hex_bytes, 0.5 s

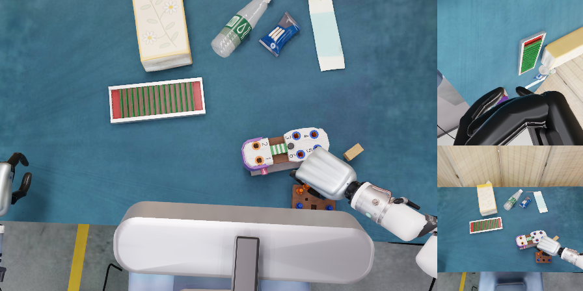R 196 968 90, -31 88 -37, -76 0 65, 14, tips -20 105 107, -41 118 136, -43 79 92, -54 79 74, -68 84 61. L -414 931 125, 62 67 40, -6 -47 88, 14, tips 28 98 113, 53 114 133, 49 78 87, 63 78 74, 72 83 55. Camera 1117, 0 98 19, 100 0 0

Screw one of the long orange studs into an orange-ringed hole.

7F6B9D79D8C67E7677FFF800800800800800800800800800800800800800800800800800800800800800D16800800800800800800800800800800800800800800800
